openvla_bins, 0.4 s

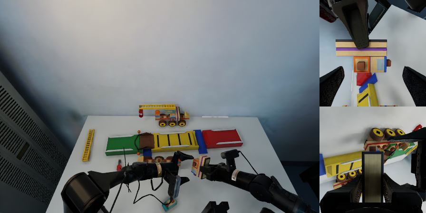R 195 264 694, -58 5 81, -81 -3 -58, 31. L 126 273 714, 93 9 35, -15 97 16, 98. Camera 872, -1 -70 -72

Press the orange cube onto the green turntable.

129 127 127 128 127 128 1 144 128 137 125 131 128 253
